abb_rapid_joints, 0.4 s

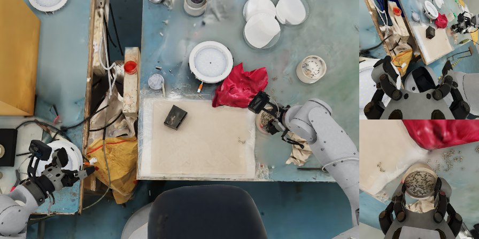R joints -51 -30 45 -99 -31 -19 70, 409 -291 38, 17 20 -96, 77 -64 0, 75. L joints 142 -48 -129 -123 4 -32 -39, 275 316 168, 60 -63 -49, -39 -77 51, 115. Camera 196 24 1219, 18 0 -98, -2 -100 0
T_ROB_R: MoveAbsJ [-50.9,-30.1,45.3,-99.2,-30.6,-19.3,69.6], vmax, fine, tool0;
T_ROB_R: g_MoveTo 75.2;
T_ROB_L: MoveAbsJ [142.5,-47.6,-129.4,-123.3,4.5,-31.7,-38.8], vmax, fine, tool0;
T_ROB_L: g_MoveTo 114.9;

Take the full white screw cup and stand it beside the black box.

T_ROB_R: MoveAbsJ [-48.5,-28.3,45.2,-102.0,-27.3,-18.1,72.6], vmax, fine, tool0;
T_ROB_R: g_MoveTo 34.3;
T_ROB_L: MoveAbsJ [139.0,-52.5,-122.2,-127.7,16.6,-32.6,-31.9], vmax, fine, tool0;
T_ROB_L: g_MoveTo 115.6;
